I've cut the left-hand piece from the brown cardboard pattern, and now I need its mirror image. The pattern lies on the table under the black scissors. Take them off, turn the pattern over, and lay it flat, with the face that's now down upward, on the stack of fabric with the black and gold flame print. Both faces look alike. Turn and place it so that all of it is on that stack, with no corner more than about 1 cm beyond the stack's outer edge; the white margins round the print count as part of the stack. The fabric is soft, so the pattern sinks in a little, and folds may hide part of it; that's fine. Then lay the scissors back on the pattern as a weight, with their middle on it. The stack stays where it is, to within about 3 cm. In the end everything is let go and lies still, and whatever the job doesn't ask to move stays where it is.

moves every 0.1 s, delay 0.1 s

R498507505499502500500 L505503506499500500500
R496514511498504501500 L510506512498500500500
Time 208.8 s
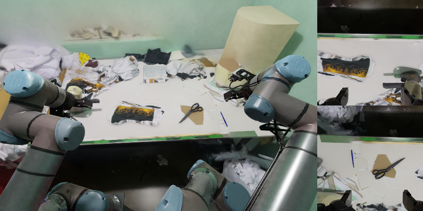C549 R586628371499588547400501495087 L405629364497588547400498496087

R490532524495509502500 L523514528495500500500
R486547536492514503500 L535520542493500500500
R481562547489518505500 L546526556491500499500
R477572555488521505500 L554531565490500499500
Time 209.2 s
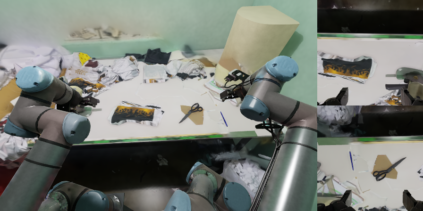C549 R584636377501591542400499504087 L411633372497590543400498496087

R474579560487523505500 L560534571489500499500
R472583563486524505500 L563536574488500499500
R471585564486525505500 L564537575488500499500
R471586564486525506500 L565538576488500499500
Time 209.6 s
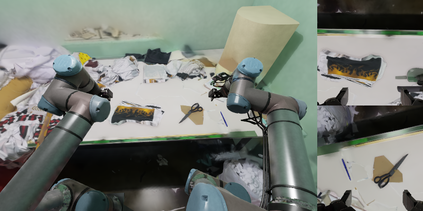C549 R578655392503595531403496523087 L424641389497594534400499496087

R471585565486525506500 L565538576488500499500
R472585565486525506500 L565539577488500499500
R472585565486525505500 L565539577487500499500
R472585565486525505500 L565539577487500499500
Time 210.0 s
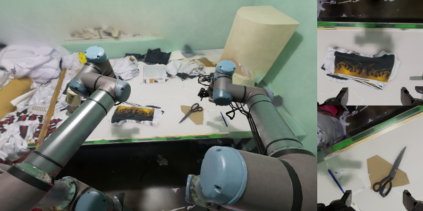C549 R572676407504598519410495544087 L440650407498597524400499496087

R473582563486524505500 L563538573488500499500
R474580561487524505500 L560536570488500499500
R477569552488520504500 L551531560490500500500
R480559544490517504500 L543526551492500500500
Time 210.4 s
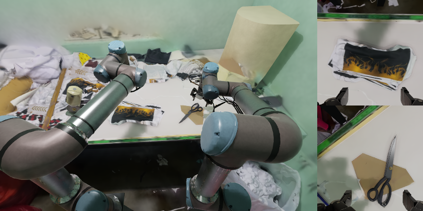C549 R565695422502600507421498561087 L454658425499599514400500496087

R485543532493513503500 L532519537494500500500
R489530523495509502500 L522514526496500500500
R493519514497505501500 L514509516
R496511508498503501500 L508505509
